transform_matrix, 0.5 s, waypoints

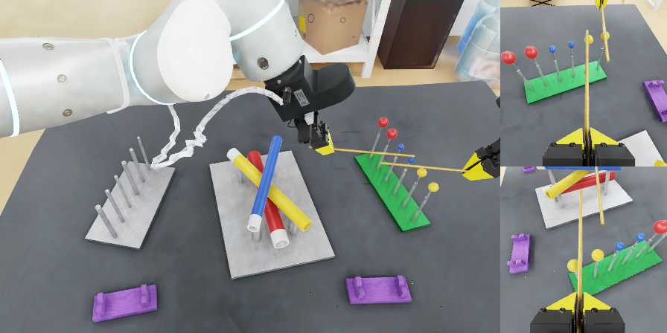R 547 -347 148, 3 50 -86, 98 -16 -6, 3. L 611 -114 149, -11 -50 -86, -99 16 3, 4. Camera 183 23 592, 66 -1 -75, -2 -100 -1
right matrix: 0.173 0.985 0.030 0.547 0.848 -0.164 0.504 -0.347 0.501 -0.062 -0.863 0.148; gripper: 0.003
left matrix: -0.118 -0.987 -0.109 0.611 -0.853 0.157 -0.497 -0.114 0.508 0.034 -0.861 0.149; gripper: 0.004

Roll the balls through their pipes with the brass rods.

right matrix: 0.164 0.974 -0.155 0.477 0.855 -0.062 0.515 -0.303 0.492 -0.217 -0.843 0.149; gripper: 0.000
left matrix: 0.043 -0.991 -0.125 0.521 -0.866 0.025 -0.499 0.075 0.498 0.129 -0.858 0.151; gripper: 0.000
